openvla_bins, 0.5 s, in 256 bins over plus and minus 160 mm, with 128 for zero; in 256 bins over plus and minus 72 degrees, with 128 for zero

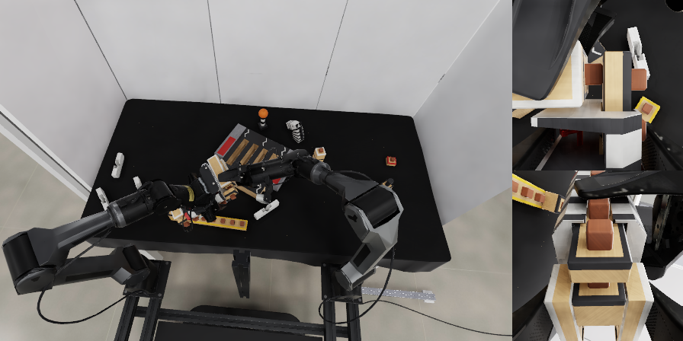R -83 28 833, -95 22 22, -26 -23 -94, 63. L -112 77 831, 49 8 87, 45 83 -33, 61. Camera 922, 2 -50 -87

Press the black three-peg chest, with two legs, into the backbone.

130 131 127 128 128 128 57 129 129 128 128 128 129 51
